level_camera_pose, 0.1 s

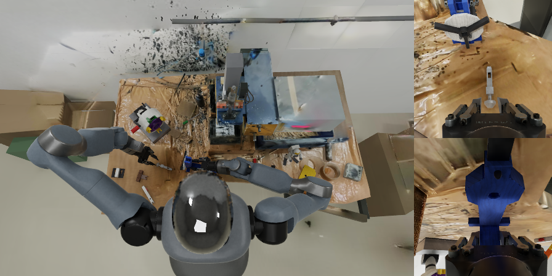R -107 1253 325, -85 49 19, -22 0 -98, 34. L -292 1226 331, 40 90 -14, -33 0 -94, 29. Camera 1283, -1 93 36, 100 1 0
R473813331415549519478500402034 L427807333540590486467500406029

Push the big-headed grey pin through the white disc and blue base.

R473813331415549519478500402018 L427807332541590486467500406030
